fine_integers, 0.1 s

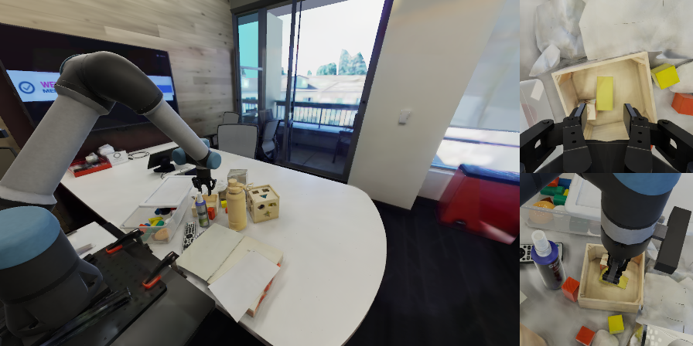R 609 163 109, -7 3 -100, 38 -92 -6, 42. Camera 12 -535 646, 78 45 -43, 49 -87 0
60862,16292,10908,-30374,-6008,1013,4200

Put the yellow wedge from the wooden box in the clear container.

60518,16324,8457,-30480,-5728,919,4183
